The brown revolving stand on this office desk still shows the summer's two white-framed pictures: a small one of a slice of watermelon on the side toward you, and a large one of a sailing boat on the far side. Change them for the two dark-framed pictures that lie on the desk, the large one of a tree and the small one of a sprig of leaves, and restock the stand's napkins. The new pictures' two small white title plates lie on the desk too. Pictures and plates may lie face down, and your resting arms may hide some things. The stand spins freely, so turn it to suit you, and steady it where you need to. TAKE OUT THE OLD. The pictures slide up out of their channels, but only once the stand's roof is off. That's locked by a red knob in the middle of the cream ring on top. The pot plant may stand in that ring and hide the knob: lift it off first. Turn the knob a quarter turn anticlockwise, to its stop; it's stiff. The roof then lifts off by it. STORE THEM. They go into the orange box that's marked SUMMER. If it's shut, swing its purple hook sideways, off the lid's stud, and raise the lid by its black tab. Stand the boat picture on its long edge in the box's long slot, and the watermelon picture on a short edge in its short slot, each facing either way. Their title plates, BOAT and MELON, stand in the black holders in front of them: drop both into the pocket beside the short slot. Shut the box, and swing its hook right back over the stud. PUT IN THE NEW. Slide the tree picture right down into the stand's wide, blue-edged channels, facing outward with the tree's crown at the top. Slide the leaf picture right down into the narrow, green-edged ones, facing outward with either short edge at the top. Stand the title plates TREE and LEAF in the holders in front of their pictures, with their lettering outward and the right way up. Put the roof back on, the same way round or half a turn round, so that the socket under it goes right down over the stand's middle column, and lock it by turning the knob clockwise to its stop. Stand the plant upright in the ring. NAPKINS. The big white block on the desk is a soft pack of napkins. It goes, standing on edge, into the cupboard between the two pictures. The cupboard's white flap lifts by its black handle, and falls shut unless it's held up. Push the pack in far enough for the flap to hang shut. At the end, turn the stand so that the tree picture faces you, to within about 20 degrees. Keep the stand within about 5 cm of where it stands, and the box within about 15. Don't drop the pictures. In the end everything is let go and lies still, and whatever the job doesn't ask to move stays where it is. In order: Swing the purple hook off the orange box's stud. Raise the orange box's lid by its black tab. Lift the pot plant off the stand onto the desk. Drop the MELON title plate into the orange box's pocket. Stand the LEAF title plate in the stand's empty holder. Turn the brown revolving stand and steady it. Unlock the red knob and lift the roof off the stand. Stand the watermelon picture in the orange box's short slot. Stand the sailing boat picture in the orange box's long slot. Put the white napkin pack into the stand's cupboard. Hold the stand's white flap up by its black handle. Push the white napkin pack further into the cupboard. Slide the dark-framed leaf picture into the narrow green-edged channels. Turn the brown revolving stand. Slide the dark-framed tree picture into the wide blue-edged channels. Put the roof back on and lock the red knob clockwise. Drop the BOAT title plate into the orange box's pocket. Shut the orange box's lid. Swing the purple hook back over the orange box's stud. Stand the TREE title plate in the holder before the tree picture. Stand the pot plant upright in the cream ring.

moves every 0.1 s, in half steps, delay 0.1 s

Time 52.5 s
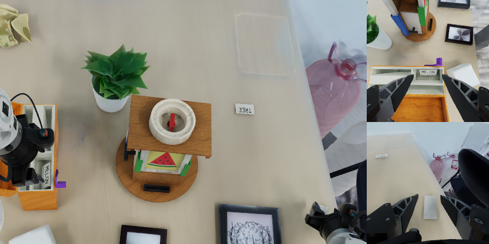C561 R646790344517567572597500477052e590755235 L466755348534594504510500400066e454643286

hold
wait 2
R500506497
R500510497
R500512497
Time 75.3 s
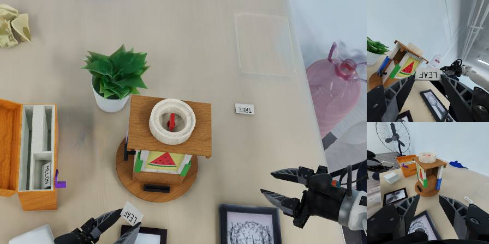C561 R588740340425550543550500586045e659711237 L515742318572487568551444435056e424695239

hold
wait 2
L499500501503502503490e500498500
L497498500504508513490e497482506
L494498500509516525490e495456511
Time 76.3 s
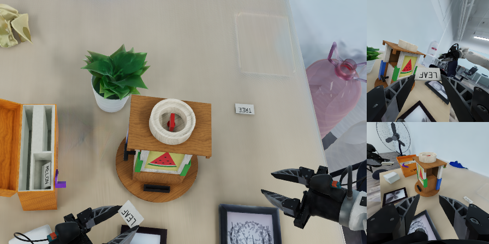C561 R589740340425550543550500587045e659710236 L514743318585507552551468420056e424679244

L489518497524548576490e526388550
L489520500525554580490e539388560
L489522503528558583490e553390566
L492520509531558580490e566396570
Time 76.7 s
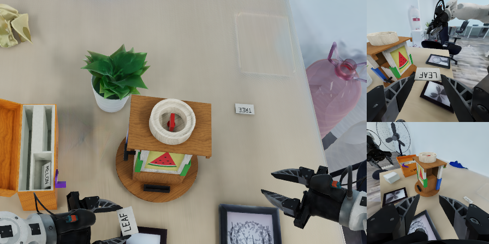C561 R589740340425550543550500587045e659710236 L512747317585544528531501405056e428660253

L497518514531560577490e578408569
L507512518531560572490e583420569
L519506524532560562490e586436564
L530504521531556552490e584450557
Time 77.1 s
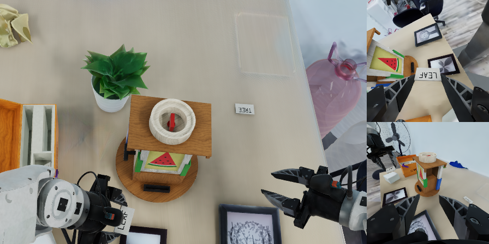C561 R589740340425550543550500587045e659710236 L510751320553584511474529408056e445639268

L536504518529550542490e579462548
L537504511522544532490e566474538
L533502507517532522490e550484529
L523500505510518513490e530490515
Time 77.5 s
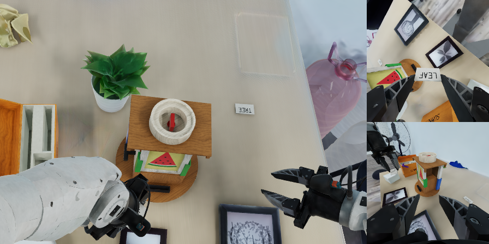C561 R589740340425550543550500587045e659710236 L517752324531594514438531428055e460632277

L511500500504508504490e513496507
hold
hold
hold
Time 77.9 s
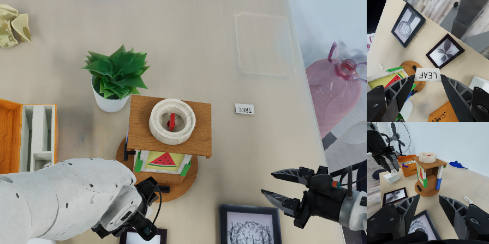C561 R589740340425550543550500587045e659710236 L519752324529595515433531433055e463631279

hold
L492508509502504507490e509502511
L474532527507512524490e530506535
L458556554516524541490e558516564
L464572574523538551490e584530586
L490578588528548552490e601550597
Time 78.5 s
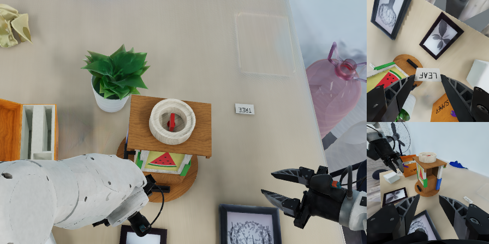C561 R589740340425550543550500587045e659710236 L513758330514597520422524442055e469632285

L535580587532556545490e609568594
L582576576532558533490e609580583
L611570552527556521490e600582563
L612554528524546509490e580570541
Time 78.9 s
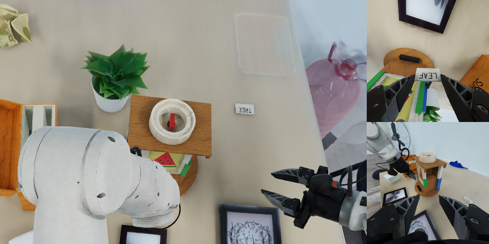C561 R589740340425550543550500587045e659710236 L521774351496589545401503485055e492645304

L579536507514528503490e548546522
L534518497503510500490e519520510
L507504501
hold
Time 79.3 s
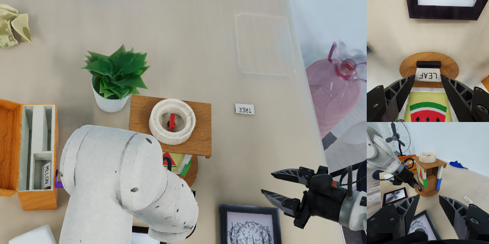C561 R589740340425550543550500587045e659710236 L534780353502585553400501502055e501654309

hold
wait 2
L499504499
L497508500497498500490
L497508500
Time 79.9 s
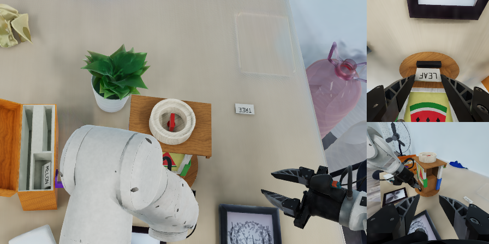C561 R589740340425550543550500587045e659710236 L534780353502585553400501502055e501654309

L497508503
L497508500
L499508501
L499508501e492514506
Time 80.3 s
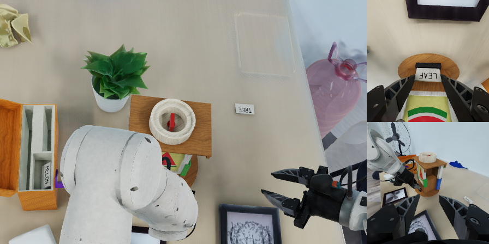C561 R589740340425550543550500587045e659710236 L534782353501585552400501501056e501655310

L499510501e490514507
L500508500
L500508500
L500510500
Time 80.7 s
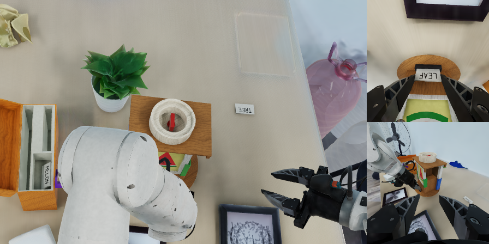C561 R589740340425550543550500587045e659710236 L534783353501585552400501501056e500657311

L500510500
L500506500
hold
hold
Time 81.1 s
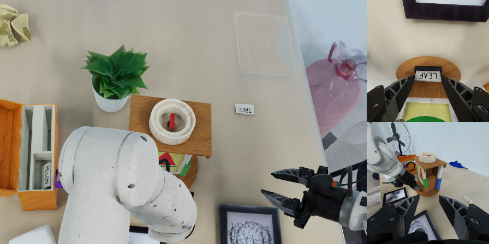C561 R589740340425550543550500587045e659710236 L534785353501585552400501501056e500658311

hold
L500502500500500500514
L500502500500500500514
L500500500500500500511
hold
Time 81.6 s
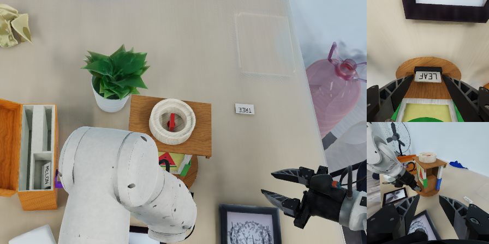C561 R589740340425550543550500587045e659710236 L534785353501585552400501501067e500658311

hold
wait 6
L498480484498492493500
L498460470497486489500
L498470482497490492500
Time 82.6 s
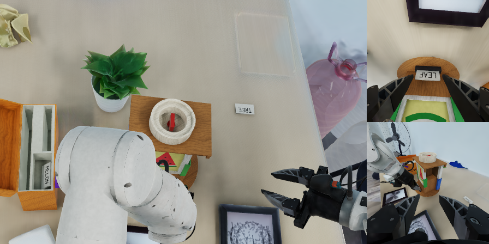C561 R589740340425550543550500587045e659710236 L533782351502586551400504497068e499657311

L500488497
L499498499
L499500499
hold
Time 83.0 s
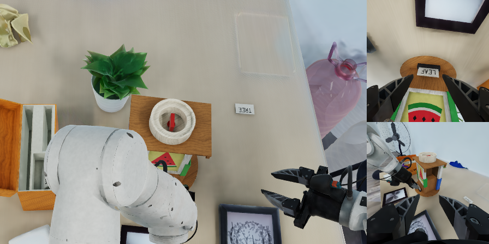C561 R589740340425550543550500587045e659710236 L534780349503586551400506495068e496655310

L496502499497488492460
L496502496493476482460
L497502494491470478460
L497502494490470476466
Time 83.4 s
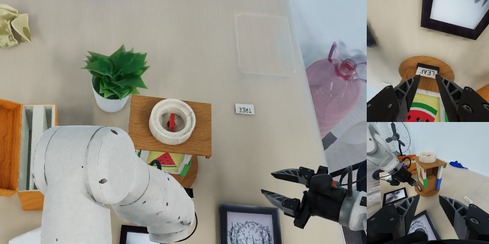C561 R589740340425550543550500587045e659710236 L533780349504587548402514483029e491656310

L498504493490472476478
L496504493493470476495
L497504492493470476500
L498506490490472476500
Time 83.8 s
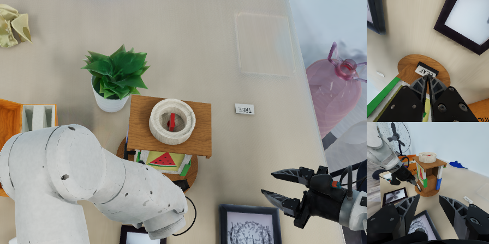C561 R589740340425550543550500587045e659710236 L532780349508589545410526464000e481659310

L498504493490472476500
L497504494491470478500
L497504494491470478500
L497504494490472476500
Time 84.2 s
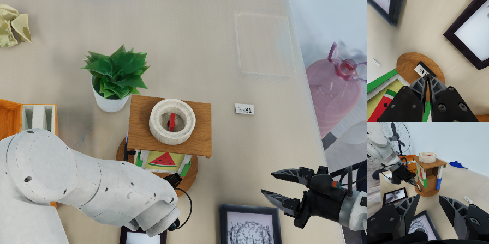C561 R589740340425550543550500587045e659710236 L531781347515590541428538442000e469665309

L496504496493472476500
L496506496493470476500e469518489
L496508493490470476500e474514489
L493506496491472478500
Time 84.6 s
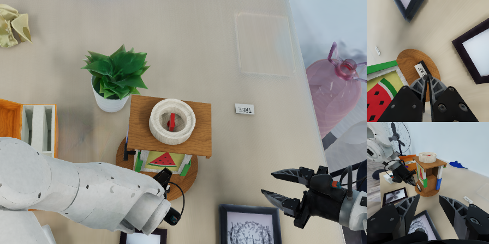C561 R589740340425550543550500587045e659710236 L531782347521589540447545428000e462670307

L494506497491472478500
L496506496491472478500
L497506497490472476500e479512488
L496506496490470476500e484504490
